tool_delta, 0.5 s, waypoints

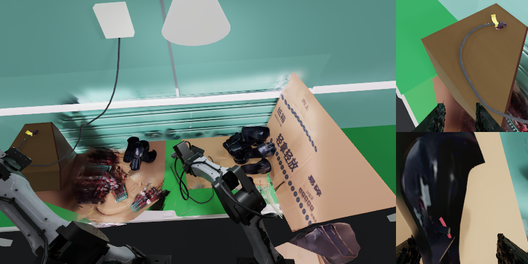R -53 834 483, 7 75 66, 40 -63 67, 62. L -627 514 285, -66 59 47, 57 -3 82, 28. Camera 865, -4 80 60, 100 5 0

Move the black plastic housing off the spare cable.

R505499466503498498523 L500500500500500500501
